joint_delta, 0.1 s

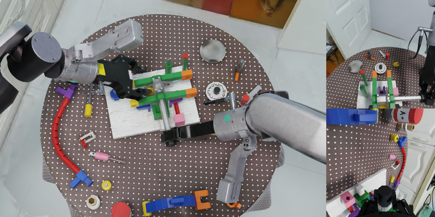R joints 90 46 -114 -97 -35 -35 6, 377 -9 126, -3 71 -70, -20 68 70, 24. L joints -69 46 74 -88 -45 36 -46, 482 63 187, 17 -68 -71, -97 -26 2, 44. Camera 123 -6 1075, 32 2 -95, 6 -100 0

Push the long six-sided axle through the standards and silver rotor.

R498489503516500498495476 L500500500500500500500501
